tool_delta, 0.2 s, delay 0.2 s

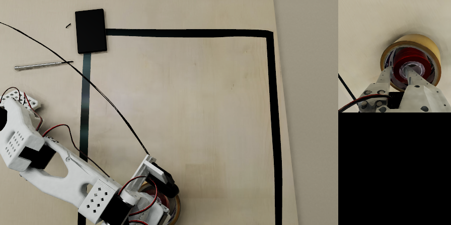R -13 501 -108, 30 94 -19, -79 35 50, 14. Camera 559, 0 99 14, 100 0 0

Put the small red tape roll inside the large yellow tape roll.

R500510527500500500486
